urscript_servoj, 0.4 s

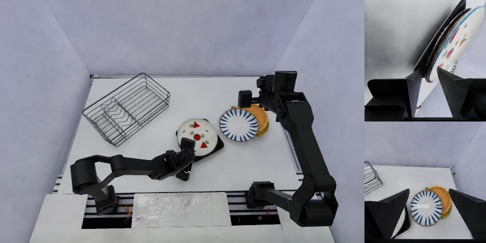R joints 0 69 73 -43 -1 -1, 353 -302 297, 78 2 -63, 3 -100 1, 85. L joints -68 98 41 12 -18 -129, 200 -52 50, 53 -51 -67, 71 -17 69, 31. Camera -103 3 852, 52 -1 -85, -2 -100 0
servoj([-0.0005, 1.2062, 1.2778, -0.7515, -0.0191, -0.0226]) # right
rq_move(4) # right
servoj([-1.1920, 1.7185, 0.7205, 0.2125, -0.3146, -2.2433]) # left
rq_move(163) # left

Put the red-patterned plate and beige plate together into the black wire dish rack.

servoj([-1.1834, 1.7709, 0.7437, 0.2493, -0.3119, -2.2435]) # left
rq_move(255) # left
